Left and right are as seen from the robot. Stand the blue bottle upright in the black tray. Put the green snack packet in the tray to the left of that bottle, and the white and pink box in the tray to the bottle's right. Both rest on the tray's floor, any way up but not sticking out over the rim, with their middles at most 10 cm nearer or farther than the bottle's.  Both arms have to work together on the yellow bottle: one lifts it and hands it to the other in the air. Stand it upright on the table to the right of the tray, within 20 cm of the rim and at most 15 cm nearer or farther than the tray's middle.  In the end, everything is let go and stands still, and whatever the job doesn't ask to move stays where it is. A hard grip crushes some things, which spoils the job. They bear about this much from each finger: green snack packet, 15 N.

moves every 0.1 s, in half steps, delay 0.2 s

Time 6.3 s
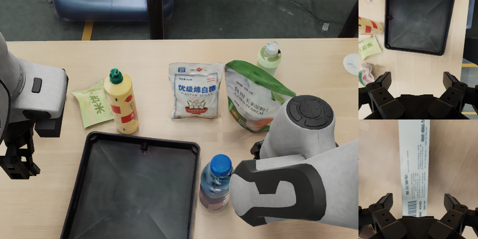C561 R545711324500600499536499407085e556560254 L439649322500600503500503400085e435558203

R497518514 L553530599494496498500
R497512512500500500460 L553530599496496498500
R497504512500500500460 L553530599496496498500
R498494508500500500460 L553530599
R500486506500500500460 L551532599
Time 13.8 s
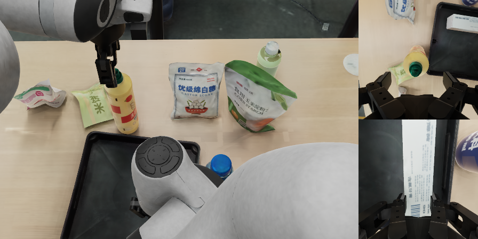C561 R489711306500600499599500488034e541562254 L463662371500600500502500400085e440562259

R508500494
R508500494502500500540
R508500494502500500540
R508498494502500500540
R506496496500500498540
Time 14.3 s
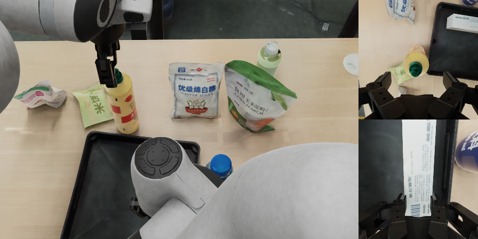C561 R489712306500600499599500488039e541562254 L463662371500600500502500400085e440562259

R500494496500500498527 L500522504
R496490500502500500515 L500542508
R496468500 L500556508
R498446500 L500568506
R502420500500504502500 L498556506
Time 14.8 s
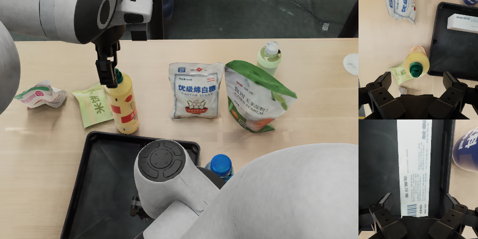C561 R490712306500600499599500488084e542562253 L463664371500600500502500400085e440562259

R508400496496508504500 L498538506
R510396492489518513500 L498522508
R513402489485526521500 L498512508
R515412487483532525500 L498510508
R521424487483534527500 L498510508
